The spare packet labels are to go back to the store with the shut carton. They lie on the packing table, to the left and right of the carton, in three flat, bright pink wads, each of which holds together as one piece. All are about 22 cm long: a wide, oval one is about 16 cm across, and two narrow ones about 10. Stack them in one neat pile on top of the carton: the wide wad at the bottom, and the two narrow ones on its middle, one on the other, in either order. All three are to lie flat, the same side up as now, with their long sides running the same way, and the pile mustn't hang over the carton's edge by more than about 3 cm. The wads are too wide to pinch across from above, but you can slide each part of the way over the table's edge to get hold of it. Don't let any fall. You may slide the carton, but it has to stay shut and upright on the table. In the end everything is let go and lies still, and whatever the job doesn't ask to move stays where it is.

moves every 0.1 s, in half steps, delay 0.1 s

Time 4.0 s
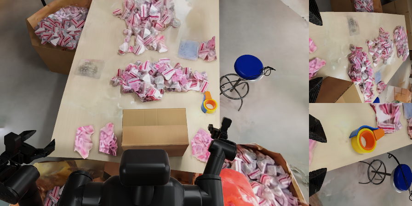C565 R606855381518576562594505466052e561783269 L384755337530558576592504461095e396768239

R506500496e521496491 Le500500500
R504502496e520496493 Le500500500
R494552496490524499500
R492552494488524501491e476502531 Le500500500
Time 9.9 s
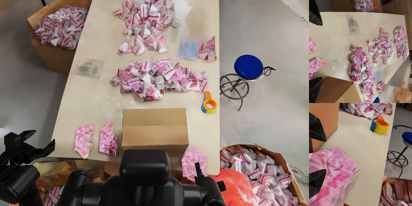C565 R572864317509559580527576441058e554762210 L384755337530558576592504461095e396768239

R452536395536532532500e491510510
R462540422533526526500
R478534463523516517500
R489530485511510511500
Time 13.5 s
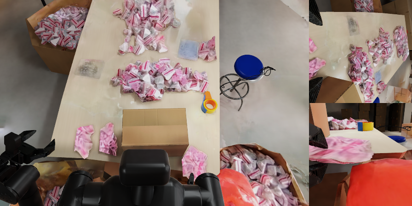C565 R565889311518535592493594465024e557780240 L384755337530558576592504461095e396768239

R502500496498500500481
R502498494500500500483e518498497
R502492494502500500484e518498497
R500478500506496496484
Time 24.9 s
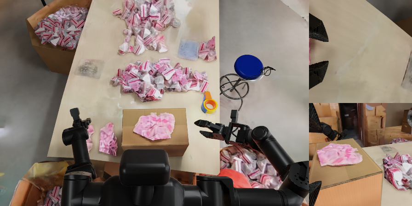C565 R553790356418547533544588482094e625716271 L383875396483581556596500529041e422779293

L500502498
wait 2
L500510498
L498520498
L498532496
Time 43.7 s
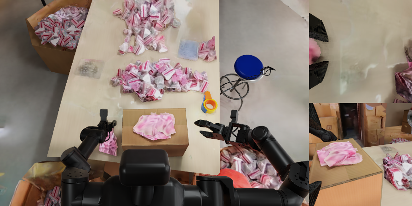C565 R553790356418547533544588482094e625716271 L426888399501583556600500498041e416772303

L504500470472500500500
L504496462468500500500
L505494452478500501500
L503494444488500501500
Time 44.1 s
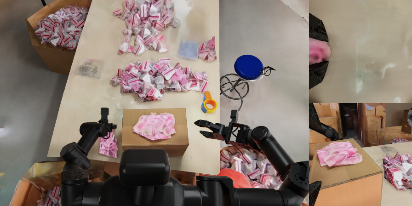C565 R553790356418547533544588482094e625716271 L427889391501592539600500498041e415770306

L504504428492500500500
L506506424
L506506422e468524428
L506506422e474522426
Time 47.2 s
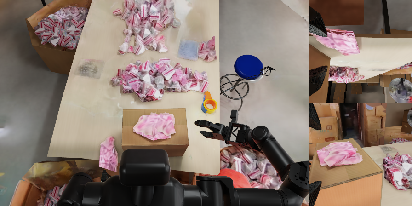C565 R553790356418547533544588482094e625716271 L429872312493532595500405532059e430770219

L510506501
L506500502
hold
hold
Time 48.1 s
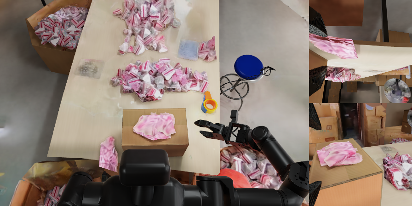C565 R553790356418547533544588482094e625716271 L429878310491531595497405531059e429774227

L505542526
L500526536
L500516542
L501510544
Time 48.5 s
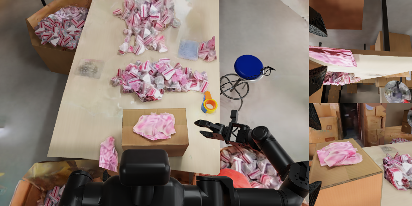C565 R553790356418547533544588482094e625716271 L429886315491531595497405531059e430780238

L500510542
L500510540
L500508540
L502506530500500500496e492508532
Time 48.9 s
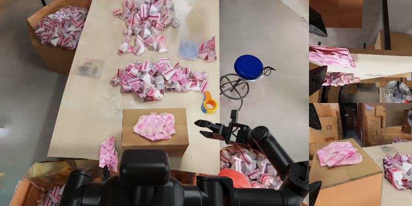C565 R553790356418547533544588482094e625716271 L428888323491531595497405531059e430783245

L501504520e491506526
L509500511
L504500504
hold
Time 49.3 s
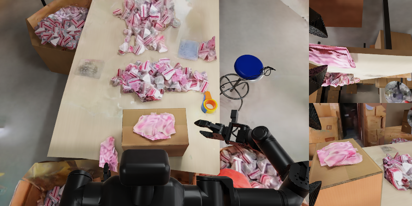C565 R553790356418547533544588482094e625716271 L428889326491531595497405531056e429783248

hold
hold
hold
L502498502500500500475
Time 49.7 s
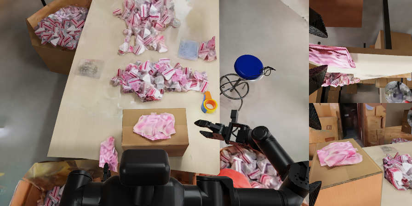C565 R553790356418547533544588482094e625716271 L428889326491531595497405531056e429783249

L500498500500500500475
L500500498500500500462
L498502496500500500473
L498500498500500500471
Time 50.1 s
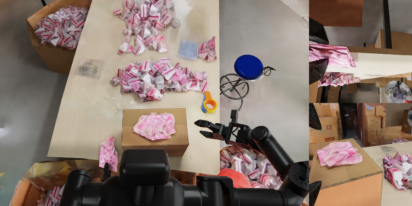C565 R553790356418547533544588482094e625716271 L429888326491531595497405531026e429783248

L500500500500500500479
L500496500500500500482
L498494498502500500482e486498499
L498482496506500502482e482498497
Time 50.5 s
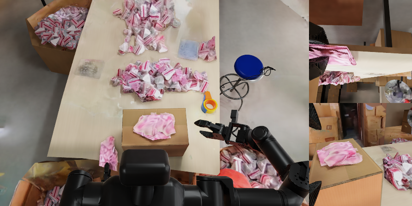C565 R553790356418547533544588482094e625716271 L429887327491530595497404529019e429783248

L502472498510504503490
L506448500518502501484
L502432502522502501486
L498414508522504501489
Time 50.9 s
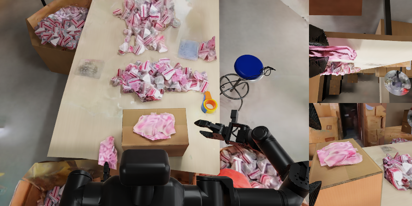C565 R553790356418547533544588482094e625716271 L429879327491520598498402520012e425782245

L487400515522504503490
L479390521518512501489
L474386527512518501489
L458380532508526502490
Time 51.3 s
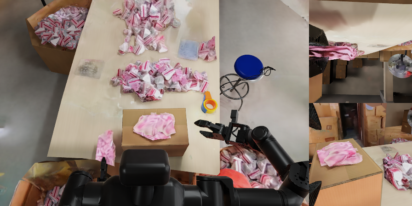C565 R553790356418547533544588482094e625716271 L427859332498507600500400507012e414775237

L456378534506532500490
L448378535504538500490e378406491
L448378537502540500490e385398507
L448376537502538502490
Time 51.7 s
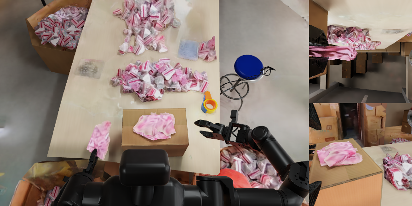C565 R553790356418547533544588482094e625716271 L418835339521503598500400504011e390759234

L456376538500538504490
L478376535500540502490
L490376533500540502490e430384562
L514384531500540502490e455404550
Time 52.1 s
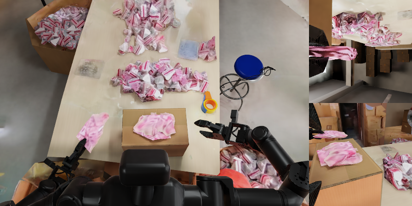C565 R553790356418547533544588482094e625716271 L411810347547503588501400503011e370737243

L528390530502538502490
L553412527502540502490
L567430528500540502490
L590456529500540502490
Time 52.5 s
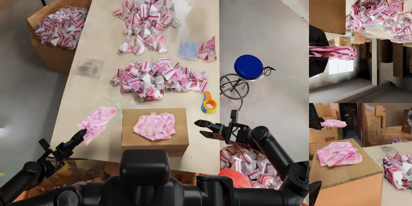C565 R553790356418547533544588482094e625716271 L419791352569504572502400503011e364723254

L602474530502540502490
L617490525502542502490
L619498525500540502490
L621502521498542502490
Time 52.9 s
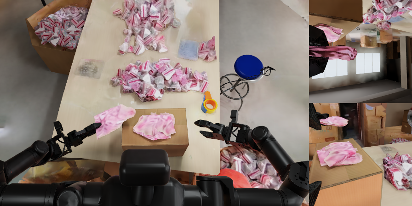C565 R553790356418547533544588482094e625716271 L440786358587504550504400501011e364718277

L621506517498542504490
L621506519500542504490
L621502521500542502490
L613506520500538502490
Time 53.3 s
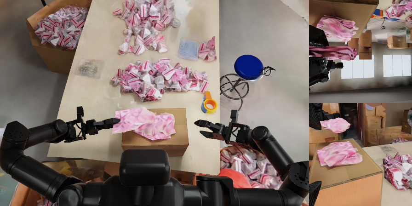C565 R553790356418547533544588482094e625716271 L464786363597506523506400501011e375713307

L605510518500532502490
L588520511500524504490
L576526508500518504490
L552532503500510504490
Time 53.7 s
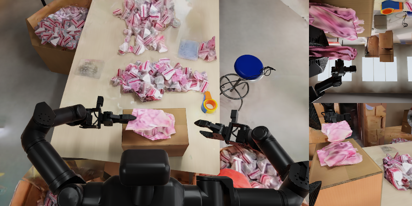C565 R553790356418547533544588482094e625716271 L483789366600509503509400500011e391715325

L536534500
L518532499500500504490
L512524499
L508512500
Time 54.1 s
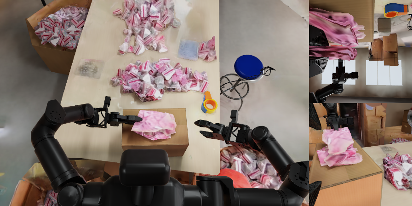C565 R553790356418547533544588482094e625716271 L489795366599512500512401499012e397718329

L506508500
L504500500
hold
L504498500
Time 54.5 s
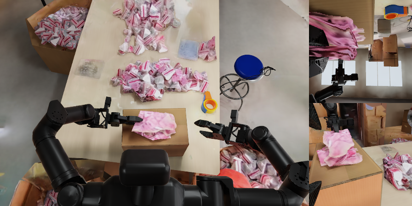C565 R553790356418547533544588482094e625716271 L489797366599512500512401500012e398720329

L504498500
L504498500
L504496500
L504496500
L504496500
L504496500
L504496500
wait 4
L502504500
L502506500500500502490
L504508500500500506514
L506508500499500510500
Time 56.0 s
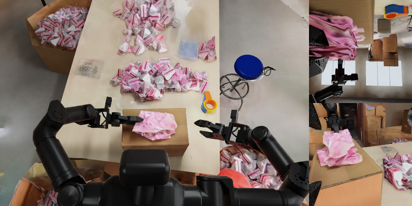C565 R553790356418547533544588482094e625716271 L490798366599513500513401500012e398719329

L508502500499500514511
L506498498501502520505
L502494500501502522511
L500492500501500522510
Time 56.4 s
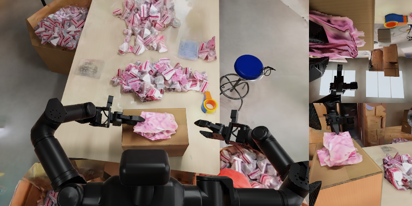C565 R553790356418547533544588482094e625716271 L492798366597524499524403500024e398715329

L490494499501500516511
L480494501501500510507
L466500500500500508505
L460500500
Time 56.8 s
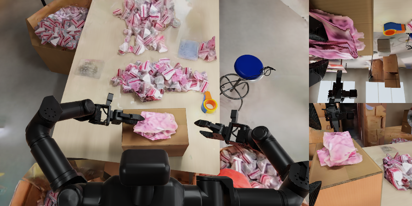C565 R553790356418547533544588482094e625716271 L490797366594534500534406499036e396709328

L458502502
L458502502500500504500
L456502501
L456500501502498504500
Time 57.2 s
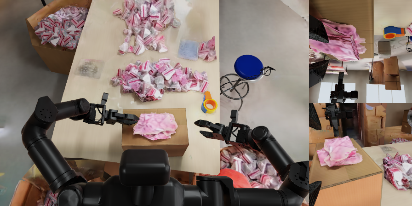C565 R553790356418547533544588482094e625716271 L483797366594535499535406500037e393707326

L452490497500498504512
L448478491500500504512
L438464492500492504528
L430454492500482506522e426474422
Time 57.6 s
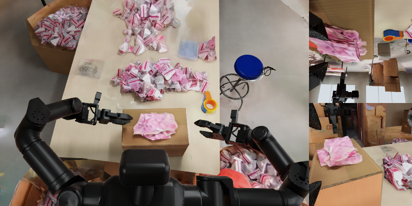C565 R553790356418547533544588482094e625716271 L473793365593537500537407500049e387704321

L424458496499468510535e410482391
L424462504499458512526
L444472503499466510525
L464476504500476506515
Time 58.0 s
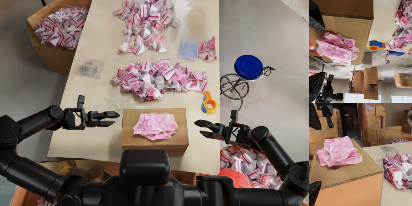C565 R553790356418547533544588482094e625716271 L458787365587546520544411511084e372701302

L484486503500488502507
L494494500
hold
L498504498
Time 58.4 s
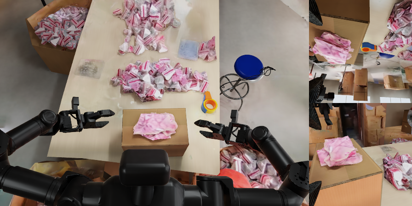C565 R553790356418547533544588482094e625716271 L455784365584547527544412514095e367703293

L498504498
L498504498
L498504498
L498504498
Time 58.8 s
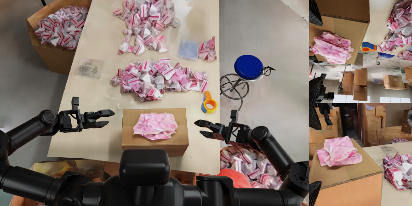C565 R553790356418547533544588482094e625716271 L455784366584547527544412514095e367703293

L498504498
L498504498
hold
hold
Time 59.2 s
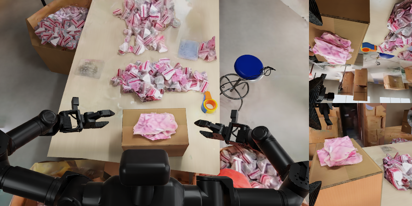C565 R553790356418547533544588482094e625716271 L455785365584547527544412514095e367703293

hold
hold
hold
hold
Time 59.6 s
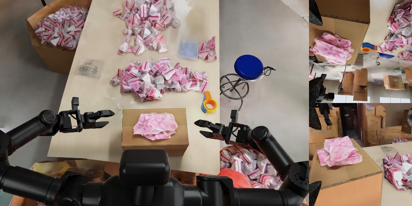C565 R553790356418547533544588482094e625716271 L455785365584547527545412514095e367703292

done
